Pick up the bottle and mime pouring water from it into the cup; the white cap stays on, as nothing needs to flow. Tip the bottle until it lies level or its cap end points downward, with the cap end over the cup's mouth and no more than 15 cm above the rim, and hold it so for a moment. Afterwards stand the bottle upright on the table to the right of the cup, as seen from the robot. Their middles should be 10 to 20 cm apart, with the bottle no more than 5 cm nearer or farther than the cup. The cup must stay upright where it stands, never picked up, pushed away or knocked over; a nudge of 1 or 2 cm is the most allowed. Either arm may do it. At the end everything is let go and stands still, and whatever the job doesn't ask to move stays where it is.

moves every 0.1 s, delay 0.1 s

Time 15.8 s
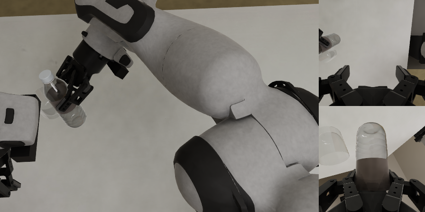C565 R436696344436550442546464419053e528611286 L435656297501600500503500400085e436570178

R532503518510498509490
R523501511505499505490
R517505508506498506490
R515509510511497508490
R520510513509498507490
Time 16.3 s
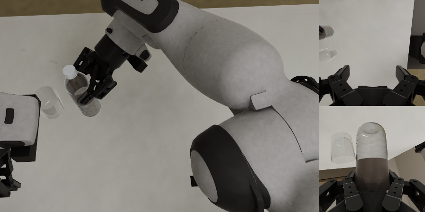C565 R448698351432551447553485416053e533610287 L435656297501600500503500400085e436570178

R518512508507499506490
R506513504508498506490
R503515503507498505490
R504512503503500503490
R503509504
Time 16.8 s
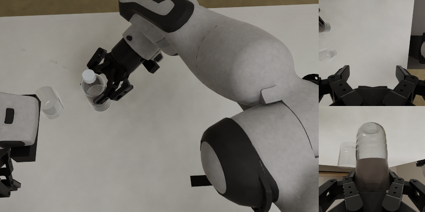C565 R454705354428550452555498417053e536611289 L435656297501600500503500400085e436570178

R500508502
R499508500501500501490
R500507502
R500506501500501501490
R499507501
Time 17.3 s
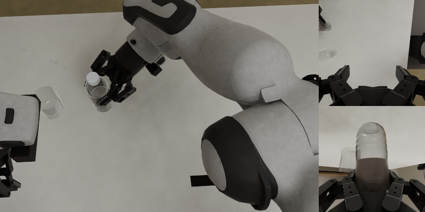C565 R455709355428550453554500416053e537612290 L435656297501600500503500400085e436570178

R499506501500502500490
R499503501
hold
hold
hold
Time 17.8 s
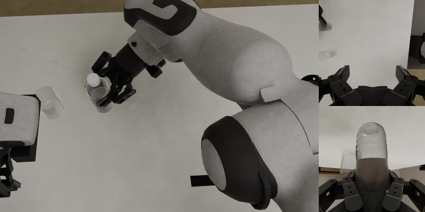C565 R455710355427550454553500415053e537613290 L435656297501600500503500400085e436570178

hold
R500501500500499500532
R500501500500499500532
R501501501500500500532
R502499501500500500524
R507492505500500501514
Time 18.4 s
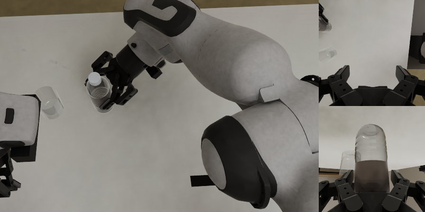C565 R455712355427550454553500415080e538613290 L435656297501600500503500400085e436570178

R511487507500500501505
R521478513
R527471516
R528462517
R527460516
